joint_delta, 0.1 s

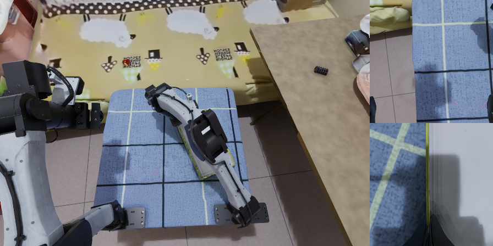R joints 36 144 123 -79 28 108, 406 -30 86, 16 -47 -87, -93 -36 2, 2. L joints 12 77 100 -85 5 12, 271 271 376, 47 0 -88, -3 -100 -1, 98. Camera -1 -6 865, 44 -3 -90, -4 -100 2

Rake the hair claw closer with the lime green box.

R499506504500504508498
